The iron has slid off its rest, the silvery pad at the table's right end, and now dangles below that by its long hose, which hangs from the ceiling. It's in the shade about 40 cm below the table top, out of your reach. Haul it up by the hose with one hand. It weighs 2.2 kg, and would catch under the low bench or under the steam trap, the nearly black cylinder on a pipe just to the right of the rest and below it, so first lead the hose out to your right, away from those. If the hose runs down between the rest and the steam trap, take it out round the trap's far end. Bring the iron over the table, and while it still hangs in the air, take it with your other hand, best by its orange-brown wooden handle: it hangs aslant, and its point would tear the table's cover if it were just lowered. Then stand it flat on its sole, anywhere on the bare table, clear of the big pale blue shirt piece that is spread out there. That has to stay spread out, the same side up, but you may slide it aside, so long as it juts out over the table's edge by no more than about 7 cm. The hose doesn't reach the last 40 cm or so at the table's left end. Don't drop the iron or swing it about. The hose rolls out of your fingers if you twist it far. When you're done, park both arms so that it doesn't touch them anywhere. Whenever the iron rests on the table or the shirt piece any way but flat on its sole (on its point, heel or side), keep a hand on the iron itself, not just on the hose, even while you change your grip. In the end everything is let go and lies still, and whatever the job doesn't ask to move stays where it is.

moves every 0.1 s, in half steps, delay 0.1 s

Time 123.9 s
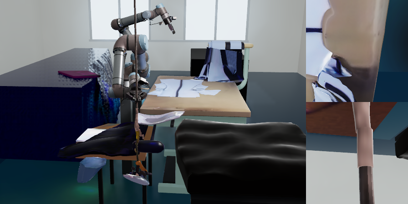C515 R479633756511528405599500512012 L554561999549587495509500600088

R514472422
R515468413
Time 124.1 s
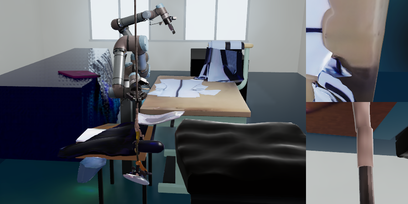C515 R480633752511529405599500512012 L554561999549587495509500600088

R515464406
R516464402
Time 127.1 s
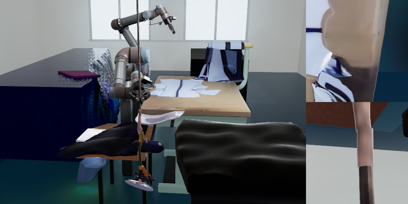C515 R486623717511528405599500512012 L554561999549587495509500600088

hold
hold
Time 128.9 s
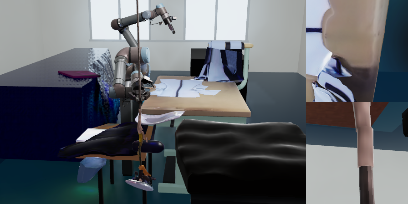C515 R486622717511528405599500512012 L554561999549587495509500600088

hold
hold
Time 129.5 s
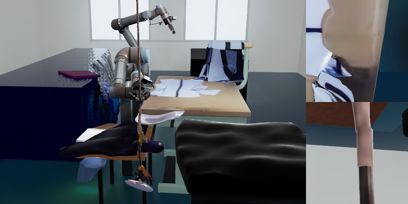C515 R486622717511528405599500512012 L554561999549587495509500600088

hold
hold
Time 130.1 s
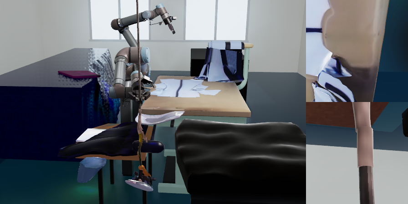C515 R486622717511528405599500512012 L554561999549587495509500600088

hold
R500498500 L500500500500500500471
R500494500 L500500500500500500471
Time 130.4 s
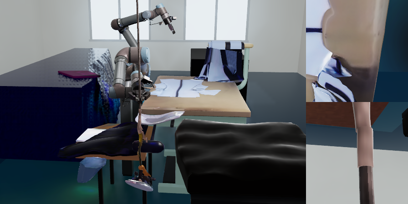C515 R486622717511528405599500512012 L554561999549587495509500600088

R500484500 L500500500500500500471
R500472500
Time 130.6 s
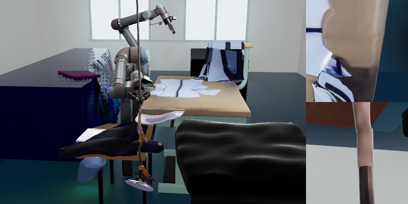C515 R486622717511528405599500512012 L554561999549587495509500600080

R500454500 L500500500500500500487
R501434502
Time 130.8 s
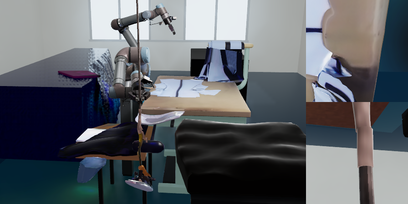C515 R486622717511528405599500512012 L554561999549587495509500600058

R501414502
R501402502
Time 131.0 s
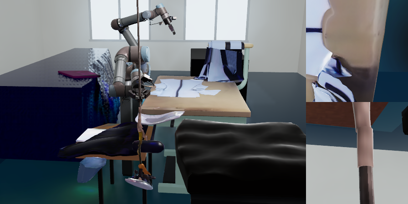C515 R486619717511528405599500512012 L554561999549587495509500600058

R501386502
R501372502
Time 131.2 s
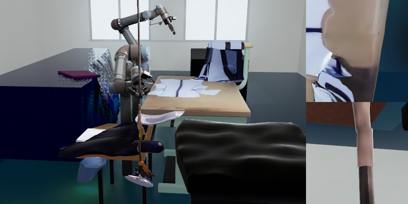C515 R486614717511528405599500512012 L554561999549587495509500600058

R501352502
R501334502
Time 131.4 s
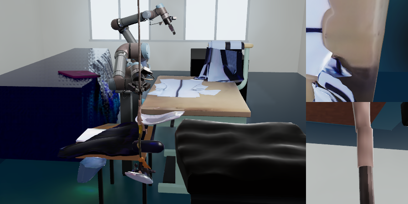C515 R486607717511528405599500512012 L554561999549587495509500600058

R501316504 L499500492500502500500
R501304504 L501502483500504500500
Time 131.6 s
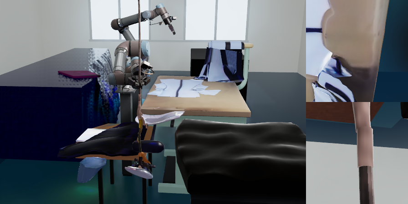C515 R486599717511528405599500512012 L554561999549587495509500600058

R501290510 L501502460497512499500
R501282516 L501504441495518497500
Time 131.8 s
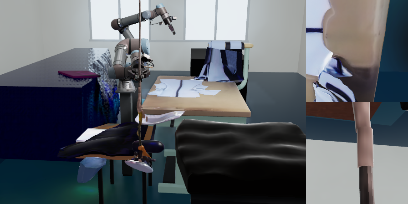C515 R486588717511528405599500512012 L554561999549587495510500600058

R503278528 L502506406492528496500
R504276539 L502508379490536495500
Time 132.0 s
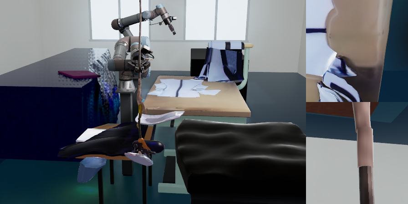C515 R486575718511528405599500512012 L555561999549587493513501599058

R506280551 L501510352488544496500
R508284561 L501512331487548494500
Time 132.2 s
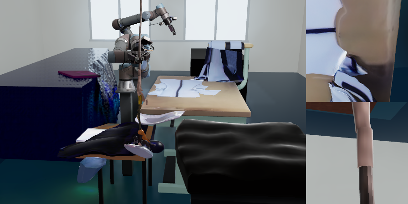C515 R486563719511528405599500512012 L555562999550586488520503598058

R510290573 L502514316485552494500
R511296583 L501516308485554494500
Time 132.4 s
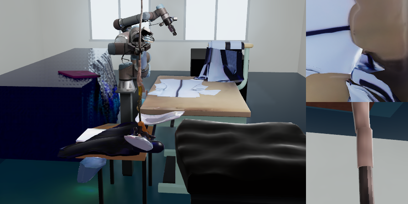C515 R486550722511528405599500512012 L555562999549585480529505595058

R514306599 L502516303485556492500
R518316610 L502514303485558492500
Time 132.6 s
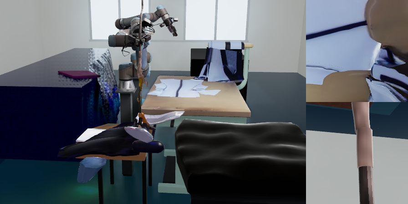C515 R487539727511528405599500512012 L555563999547584472540508591058

R522332628 L499514302485558492500
R525348639 L499514302485558492500
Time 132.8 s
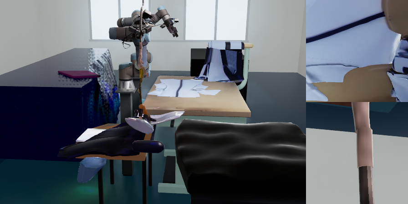C515 R488527733511528405599500512012 L555564999545582464551510586058

R529368655500502500490 L499514302485558492500
R533380668 L499516302485558494500
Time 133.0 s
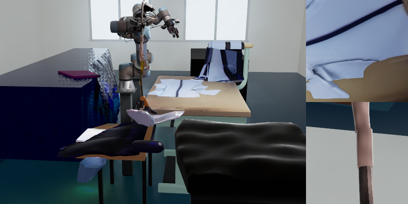C515 R489518741511528405599500512012 L556565999541580456561511578058

R537396680500504500490 L499516302485558494500
R540408689 L499514302485558492500
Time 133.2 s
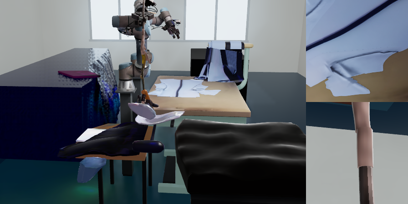C515 R491511751511528405599500511012 L556566999537578449570513570058

R542424697500506500490 L499512302485556492500
R546434702 L500512304485556492500
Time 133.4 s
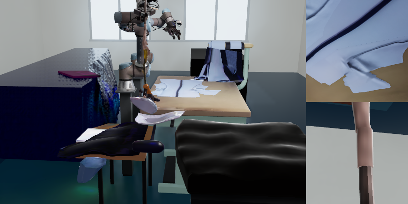C515 R494505762510528404599501510012 L556567999531576443578514561058

R550446707500506500490 L500512304485556492500
R551456711500506500490 L500512304485558492500
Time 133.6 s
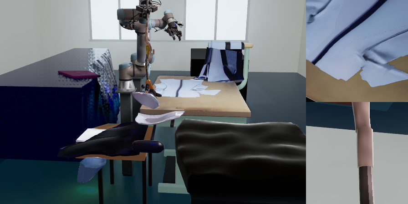C515 R496501774509528404600501509012 L556567999525574437585514551058

R555468714499506498490 L500512304485558492500
R555476716499508498490 L500512304485558492500
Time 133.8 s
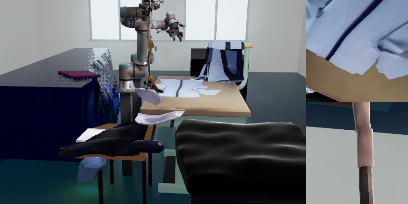C515 R500498786508528404600501508012 L556568999518571432591515540058

R558484719499508498490 L500512304485558492500
R559490721500508500490 L500514304485558492500
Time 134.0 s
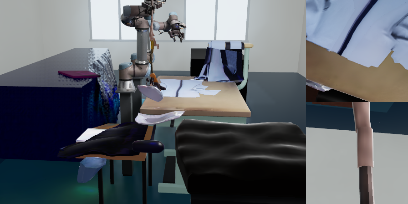C515 R503496799506528404600500507012 L556569999511569428595514528058

R559492721500508500490 L500514304485558492500
R559494721500508500490 L500514304483558493500
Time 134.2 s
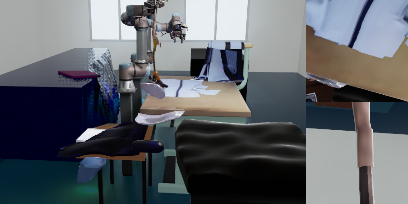C515 R507495812505527404600500505012 L556570999503566425598513516058

R557496715500508500490 L500514304483558493500
R557496709500508500490 L500514304483556493500
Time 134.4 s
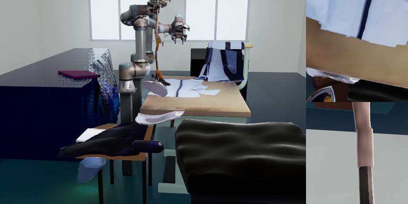C515 R511495826503527404600500503012 L556570989495564423599512503058

R553498695500508500490 L500514304485556492500
R549498686500508500490 L500516304485556492500
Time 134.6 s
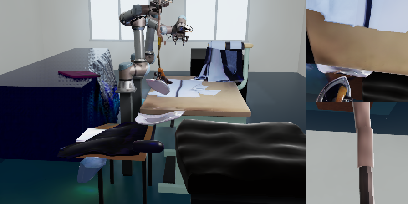C515 R515495838502527404600500502012 L556571977486561422599511491058

R544498669500506500490 L499516306485558492500
R542498657500506500490 L499516306485558492500
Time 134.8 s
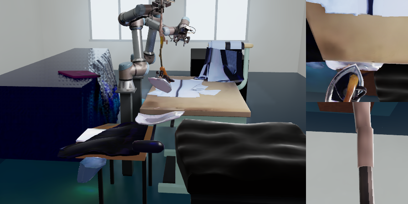C515 R518494850500527404600500500012 L556572966478559422597509479058

R536498640 L499516315485556494500
R534498626500506500490 L498516324485552494500
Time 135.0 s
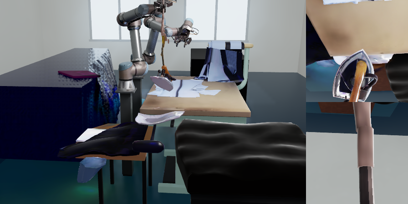C515 R521494859499527404600500499012 L556572954470557424594506467058

R529498611 L499514346488546496500
R526498597 L497512366490540495500
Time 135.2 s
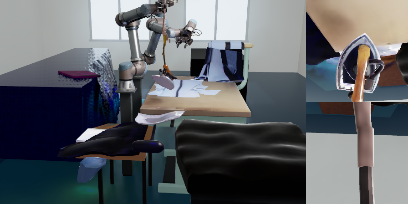C515 R523494867498527404600500498012 L556573943462555426590504457058

R520500580 L498510399492530496500
R518500566 L498508425493522498500
